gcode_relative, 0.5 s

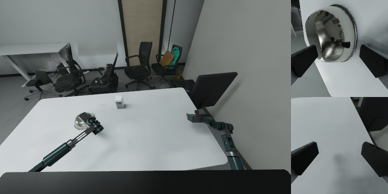R 602 -408 61, 74 2 -67, 0 -100 -2, 80. L 538 479 49, 38 56 -73, -41 -61 -68, 80. Base. Camera 105 1 775, 71 0 -70, -1 -100 0

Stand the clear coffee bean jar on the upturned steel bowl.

T2 G91 G1 X-15.4 Y-21.5 Z28.8 A-2.8 B1.8 C0.3 S80.0
